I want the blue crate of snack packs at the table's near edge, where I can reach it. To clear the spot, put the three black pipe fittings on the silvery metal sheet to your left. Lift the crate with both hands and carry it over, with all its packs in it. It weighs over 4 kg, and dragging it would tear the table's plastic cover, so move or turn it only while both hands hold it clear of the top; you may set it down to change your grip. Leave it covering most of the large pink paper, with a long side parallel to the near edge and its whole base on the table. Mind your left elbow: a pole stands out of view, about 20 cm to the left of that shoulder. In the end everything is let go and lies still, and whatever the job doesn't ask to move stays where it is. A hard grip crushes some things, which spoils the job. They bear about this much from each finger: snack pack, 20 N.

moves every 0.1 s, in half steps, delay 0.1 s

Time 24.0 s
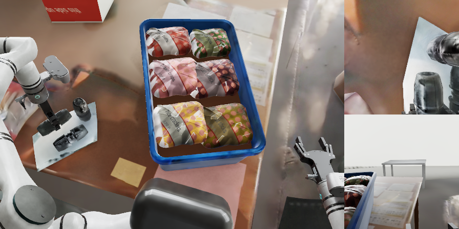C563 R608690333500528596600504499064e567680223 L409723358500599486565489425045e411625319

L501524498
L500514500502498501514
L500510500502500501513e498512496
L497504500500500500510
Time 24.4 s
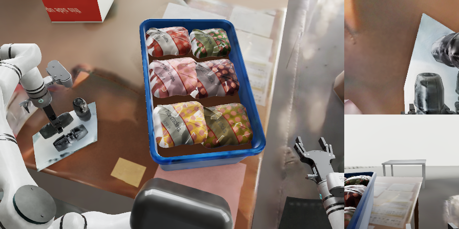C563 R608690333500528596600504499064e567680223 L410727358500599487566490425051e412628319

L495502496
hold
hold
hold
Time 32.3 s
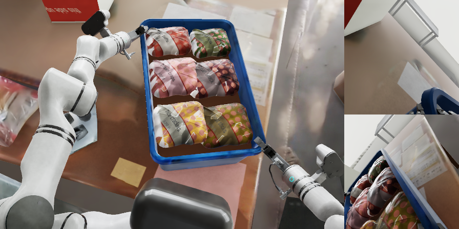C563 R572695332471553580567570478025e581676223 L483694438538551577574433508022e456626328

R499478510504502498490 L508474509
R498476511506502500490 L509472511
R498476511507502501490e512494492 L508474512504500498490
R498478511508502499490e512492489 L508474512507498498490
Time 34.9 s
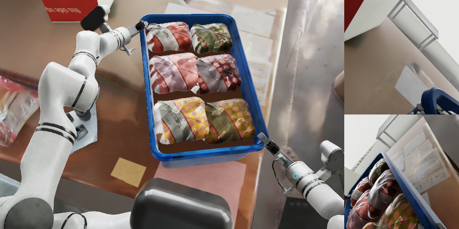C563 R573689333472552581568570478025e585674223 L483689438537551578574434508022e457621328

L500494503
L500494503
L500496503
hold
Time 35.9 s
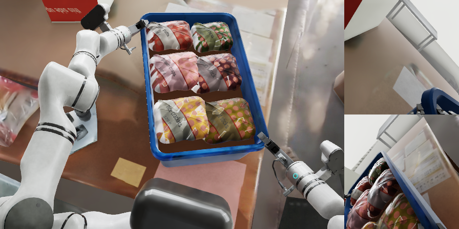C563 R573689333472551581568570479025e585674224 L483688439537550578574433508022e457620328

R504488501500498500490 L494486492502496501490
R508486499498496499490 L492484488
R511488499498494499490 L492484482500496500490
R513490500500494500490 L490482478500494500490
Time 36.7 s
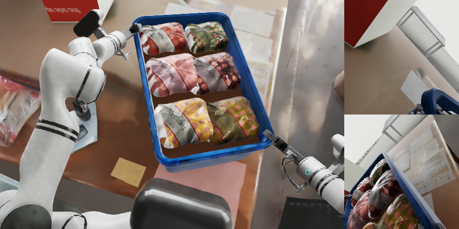C563 R576684334465551578570570485025e593670226 L476686430528552581574434516022e464608326

R524502500499488502490 L485490456503490497490
R523504498497488500490 L485490453503490500490
R521504500497488500490 L482490450503488500490
R520502501499486502490 L484490452504490498490
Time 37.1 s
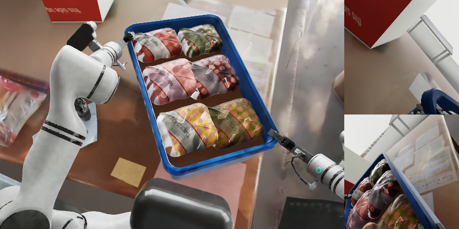C563 R580685334458551575571570492025e598666229 L471686420520552583571434524022e471602322

R520500504499486502490 L486488451504490498490
R517500504497486503490 L484488452504490501490
R514498502497486503490 L484486452504490501490
R513498500497486503490 L486486451506490502490
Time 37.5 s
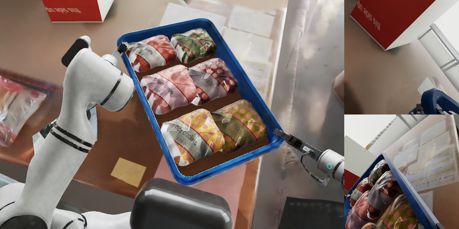C563 R584685335451552570572570499025e603662235 L466686409511553584568434532023e478600317

R511496502499486502490 L486484451507490501490
R510496503499486502490 L486486451506490502490
R510496503499486504490 L485486450506490502490
R507496504499484504490 L485486450506490502490
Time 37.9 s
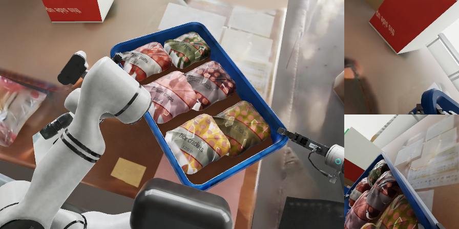C563 R587685337445552565572569506025e606658241 L462686398502552585564434539023e486599311

R505494504497484503490 L484486452506490502490
R503492503497486503490 L485486453506492502490
R502496501499488504490 L487486460506494502490
R500498500498488506490 L489488464505494504490
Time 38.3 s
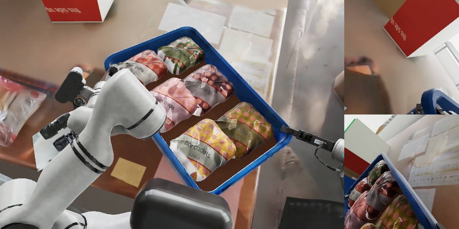C563 R589686339439553559572569513025e609652249 L459686387494552585560433545023e492600306

R496502499498488506490 L489494470505494504490
R494504498499490504490 L488500474506496505490
R493506496499492504490 L489502480506498505490
R491508495498492506490 L490502484503500505490
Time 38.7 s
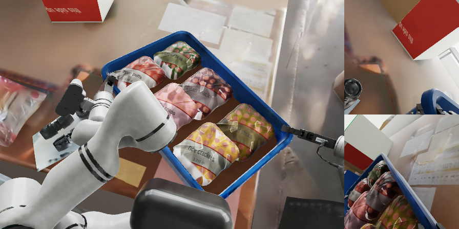C563 R591688340436553556571569517025e609649255 L457688380489552585556433548023e496603301

R492508493498494506490 L494500492503500505490
R491506492499494504490 L494500495506502505490
R491504489499496504490 L496500499506504505490
R488504487496496505490 L494498500505504507490
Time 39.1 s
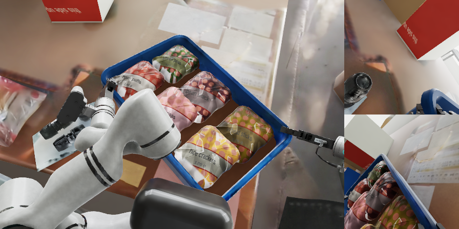C563 R591691341435553554570569518025e609647258 L457691378487552584555433550023e498606300

R489504485498496506490 L494496500503504505490
R490504484498496506490 L496496499503504505490e495508509
R489504482498496506490 L495500496503504505490
R489504482498496506490 L494500495503504505490
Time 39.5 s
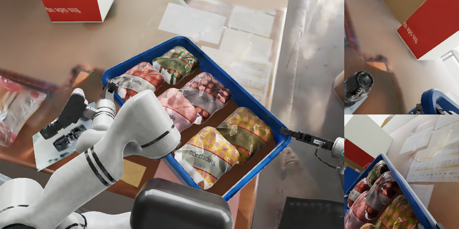C563 R591693340434553554570569519025e608647258 L457692378487551585555433549023e498607300

R490504481498498506490 L495500493503504505490
R490504481496498505490 L497502495500504506490
R490504484498498506490 L497502495500506506490e494504510
R490504484498498506490 L497502495502506507490e491506513
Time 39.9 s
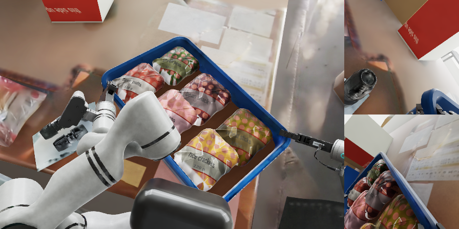C563 R591694339435553554571568519025e608648257 L457693377487551585555432549023e498609301

R492504482496498507490 L495502493500504506490
R492508482495498506490 L498504493500506506490
R493510481496498505490 L498506490500506506490
R494514479495496503490 L498510487500506506490
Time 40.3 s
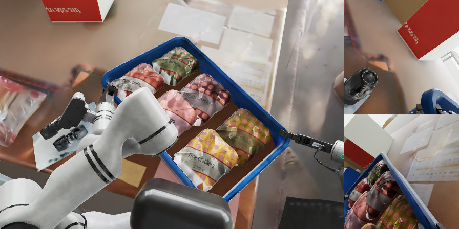C563 R591694339434551555570569519025e608649257 L457694377487550586555432548023e497609303

R494518476493496505490 L496512486499506504490
R494520476492498503490 L496516483498504506490e492510512
R495522475492498503490 L497520482495504506490e492508512
R497526473492498503490 L496520480495504506490
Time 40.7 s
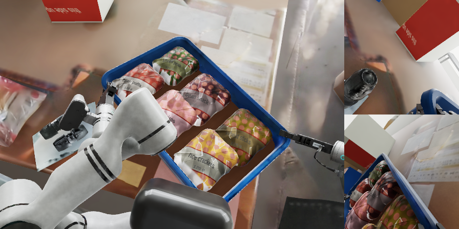C563 R591694339434550555569569521025e608649257 L457694377487548587555431546023e496610303

R497526473490498502490 L496522480495506506490
R497528473492498501490 L496524480492506506490
R497528473492498501490 L497524479492506506490e494506510
R497526473490496502490 L497524479492506506490e495506509
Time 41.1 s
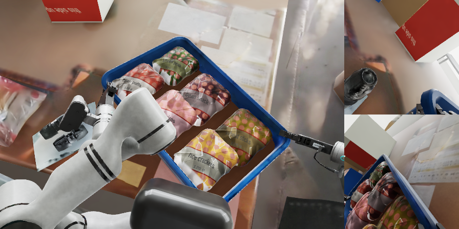C563 R591694339434549556569569521025e608649257 L457694377487547587555430546023e496611304

R498526472489496501490 L496522480492504506490
R498526472489498501490 L496522480492504506490
R497524473489498501514 L497520482490506505514
R495520478489496501512 L496516486490506505511
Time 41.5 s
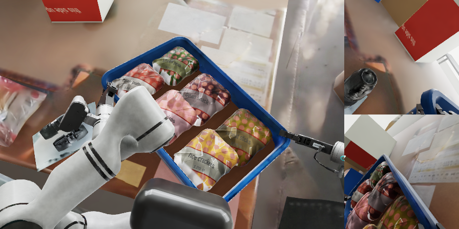C563 R591694339433549556569569521025e608648257 L457694377488547587555430545023e495610305

R497512479487494500510 L497504492492504503509
R498494487490494499500 L497488497493504502500
R499494489494496500500 L498494496496504502500
R499504486494496500500 L497502495
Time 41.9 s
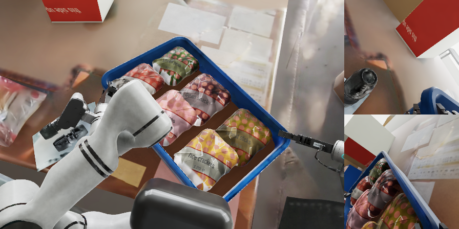C563 R591694339433552553569570520035e608646259 L457693376490550586556432547033e494608306

R497510485493498502500 L497508492
R496508486 L498506493
R495510485 L498506493
R497510485 L497504495
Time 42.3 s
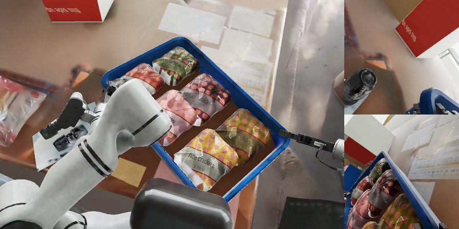C563 R591693338432552552569570520035e609646260 L457693376490551586556432547033e494607306

R498508487 L498504496
R500504494
hold
hold
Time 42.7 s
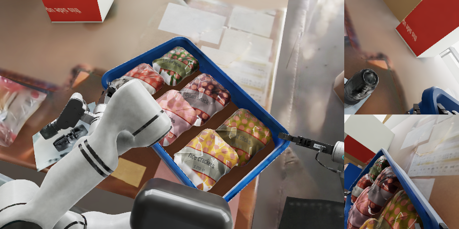C563 R591695337432553551568571519035e609646259 L457694376490551585557433547033e494608306

hold
hold
R508492494498506499500 L488492508499510502500
R518486489495510496500 L477484517499520502500
R522486487494514495500 L472484521496526502500
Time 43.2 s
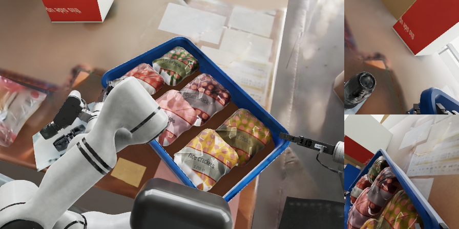C563 R591693336433554551569570516035e609647257 L456693377495551586561433544033e491608309

R523486488493516496500 L477488517492532503500
R520490486494520498500 L480488517489538504500
R517490486493524499500 L483488520489542504500
R513496485492526501500 L487488518489544504500
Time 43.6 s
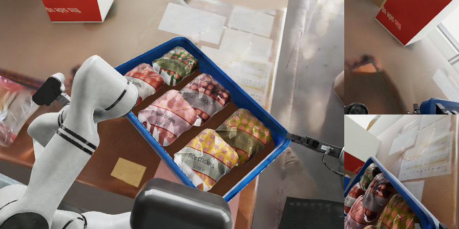C563 R595690334442558556572570502035e610650248 L452690381515556581573438529033e477606320

R509496487493530502500 L490488515486546507500
R506498487495532503500 L494490513485546508500
R506500487495532503500 L498490511487546510500
R502500486493532505500 L498492509487546512500
